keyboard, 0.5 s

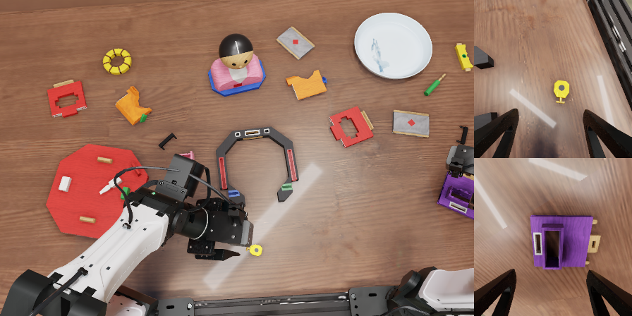R 464 775 197, 1 100 0, 44 -1 90, 68. L -16 794 113, 68 73 -12, -15 -3 -99, 63. Camera 850, -2 94 33, 100 2 0

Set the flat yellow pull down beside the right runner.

L> a2 f11 s7 k1 e2 j1
